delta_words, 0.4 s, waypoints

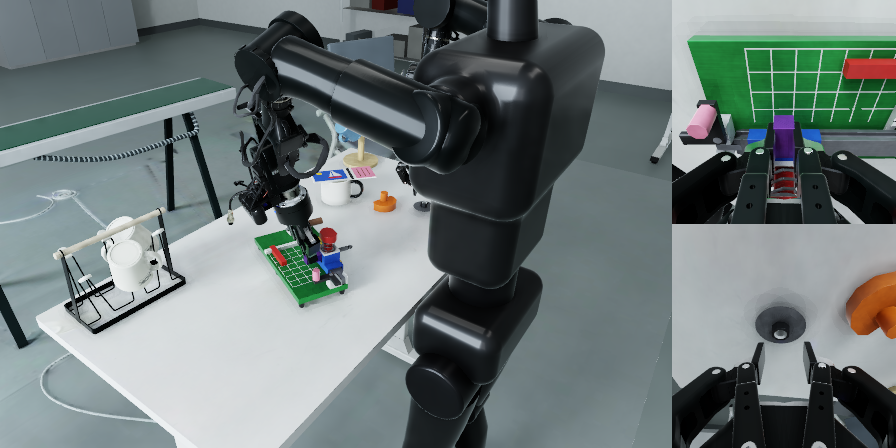R 234 646 1235, 16 92 35, -91 0 42, 41. L -57 628 909, 22 97 13, -47 -1 88, 16. Camera 704, 0 52 86, 100 0 0

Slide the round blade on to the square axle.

R right 3 down 30 away 3 tipaway 0 close 1 L tipaway 0 close 16
